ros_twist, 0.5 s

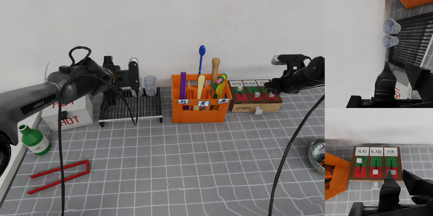R 522 -358 100, 57 0 -82, 0 -100 0, 34. L 494 197 173, 70 4 -71, -71 -3 -70, 43. Camera 11 35 589, 66 2 -75, 0 -100 -3

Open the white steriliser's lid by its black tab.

right_twist: {linear: {x: 0.000, y: 0.000, z: 0.000}, angular: {x: 0.00, y: 0.00, z: 0.00}}
right_gripper: {position: 0.034}
left_twist: {linear: {x: -0.024, y: 0.081, z: -0.018}, angular: {x: -0.42, y: 0.05, z: 0.53}}
left_gripper: {position: 0.044}
